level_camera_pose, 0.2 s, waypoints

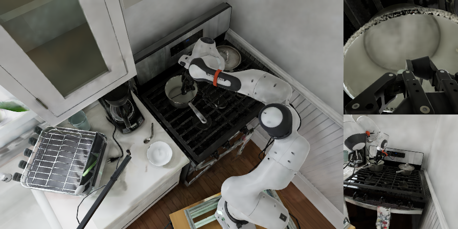R 74 1070 682, -26 95 -18, 32 -9 -94, 25. Camera 1198, 0 90 44, 100 0 0
R519767420474595482532491406025

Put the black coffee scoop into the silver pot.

R518782423475596485531493405000
